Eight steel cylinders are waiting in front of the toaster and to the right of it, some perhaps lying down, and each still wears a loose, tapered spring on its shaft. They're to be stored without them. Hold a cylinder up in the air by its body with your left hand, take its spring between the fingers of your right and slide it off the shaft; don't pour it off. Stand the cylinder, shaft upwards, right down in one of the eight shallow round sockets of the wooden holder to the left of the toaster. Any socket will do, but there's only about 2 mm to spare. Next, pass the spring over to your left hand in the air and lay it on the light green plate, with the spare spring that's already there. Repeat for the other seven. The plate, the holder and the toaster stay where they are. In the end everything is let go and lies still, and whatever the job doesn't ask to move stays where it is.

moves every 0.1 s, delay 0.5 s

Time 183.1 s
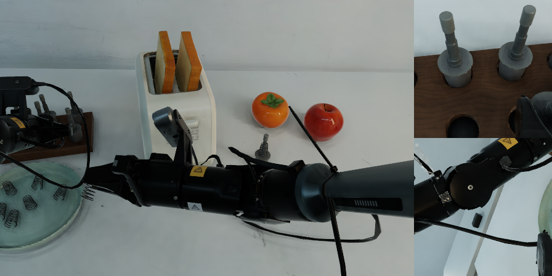C543 R461591327404516522523590536014 L423614376494563578600502506025

L500503503
L500502504
L500503504
L500504504
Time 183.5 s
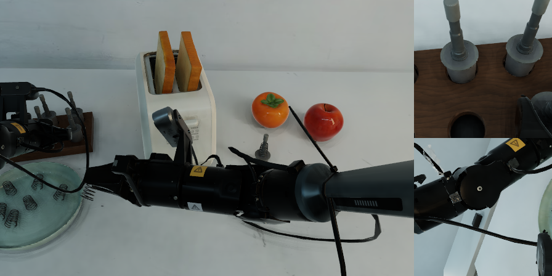C543 R461591327404516522523590536014 L422616377494562578600502507025

L500505503
L500507502
L501506501
L501505500
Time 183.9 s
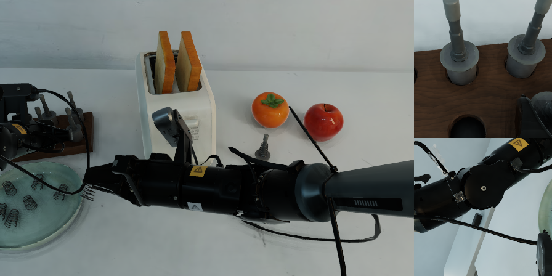C543 R461591327404516522523590536014 L422617378494561579600502507025

L501503499
L501502499
L501502499
L501502499
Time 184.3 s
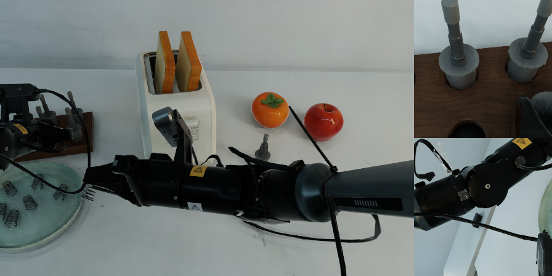C543 R461591327404516522523590536014 L422618379494561579600502507025

L501502499
hold
hold
hold
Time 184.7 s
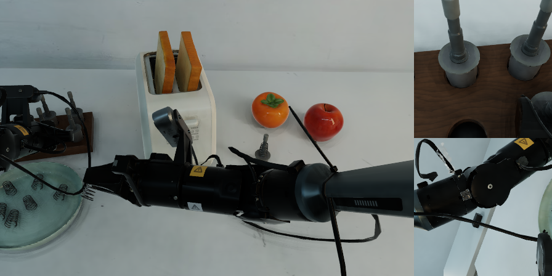C543 R461591327404516522523590536014 L422618379493561579600502507025

hold
hold
L500501499499500500514
L500501500500500500511
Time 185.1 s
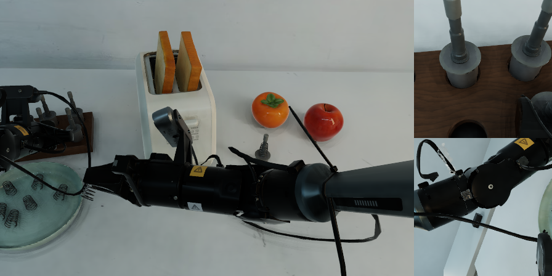C543 R461591327404516522523590536014 L422618379493561579600501507025

L501496493500500500508
L501491486
L504487481
L506482480501501500500
L510480475
L515481470502503500500
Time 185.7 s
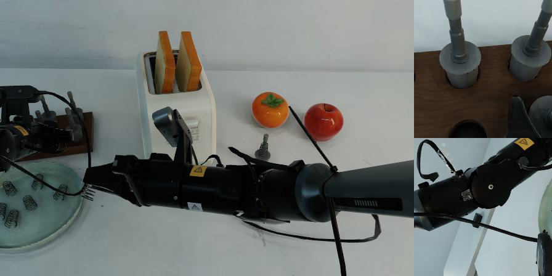C543 R461591327404516522523590536014 L422619378493561579600502507035

L517482467502504500500
L517482466502504500500
L516481465502504500500
L516481465502504500500
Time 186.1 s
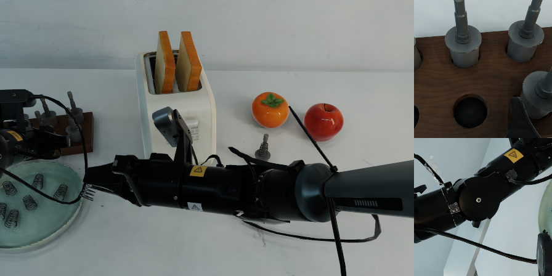C543 R461591327404516522523590536014 L423615371493562578600501508035

L516482465502504500500
L516483464502504500500
L516484464502504500500
L516484464502505501500
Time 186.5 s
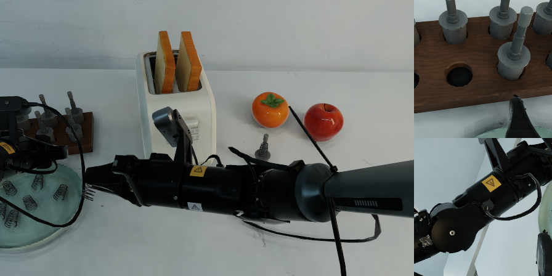C543 R461591327404516522523590536014 L427611359496561579600501505035

L516485464502505501500
L516487463501505500500
L517488463501506500500
L518489463501506500500
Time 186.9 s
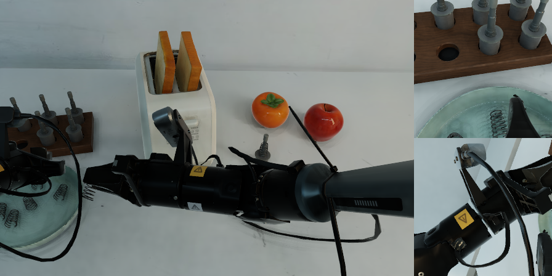C543 R461591327404516522523590536014 L433604346499559581600501500035

L522490464501508500500
L525492465501510501500
L527493467502511500500
L528493468502512500500
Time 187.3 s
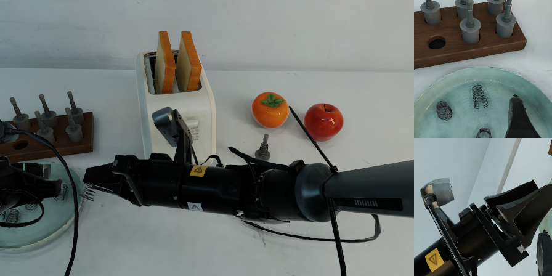C543 R461591327404516522523590536014 L437600335503557582600502495035

L531493472502513500500
L532493476502514500500
L523496484501510500500
L519498493501508500500
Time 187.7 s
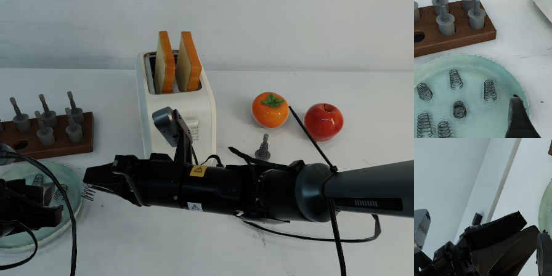C543 R461591327404516522523590536014 L445596324511555583599502485035

L519499498501507500500
L516501506501505499500
L512502511
L509502514
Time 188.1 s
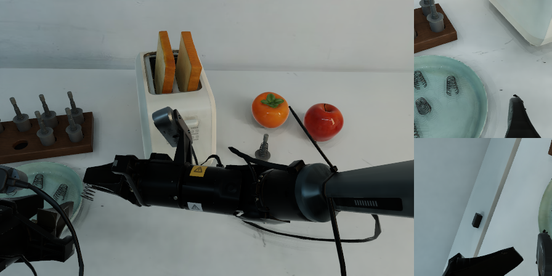C543 R461591327404516522523590536014 L455594317524552582596502471035

L508500513
L506498509
L506498508
L506499509
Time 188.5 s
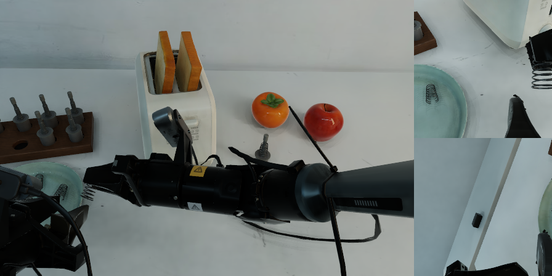C543 R461591327404516522523590536014 L459594317528551581594502467035

L506499510
L506498510
L505498508
L505498506
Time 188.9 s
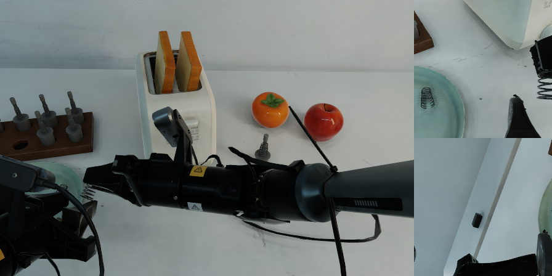C543 R461591327404516522523590536014 L460596320528551581594502466035

L504498504501501500474
L503498503501501500474
L503498503501501500487
L502498503500500500492
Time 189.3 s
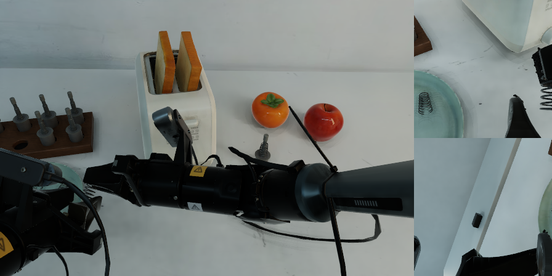C543 R461591327404516522523590536014 L461596322528552581594501466035

L502498503500500500493
L501498502500500501493
R499501498500500500516 L500498501
R499501498500500500516
